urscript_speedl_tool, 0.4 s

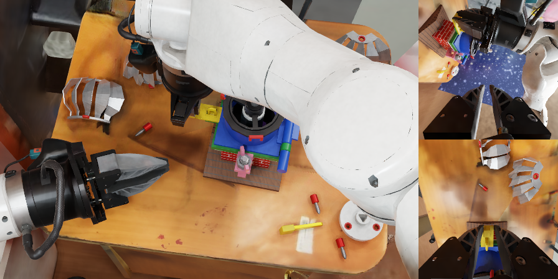R -20 812 400, 1 100 0, 21 0 98, 23. L -65 694 252, 96 3 29, -5 -96 28, 11. Camera 924, 0 92 39, 100 0 0

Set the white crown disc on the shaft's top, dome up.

speedl(in_tool([0.000, -0.002, -0.013, 0.00, 0.00, 0.00]), a=5) # right
rq_move(184) # right
speedl(in_tool([0.000, 0.000, 0.000, 0.00, 0.00, 0.00]), a=5) # left
rq_move(222) # left
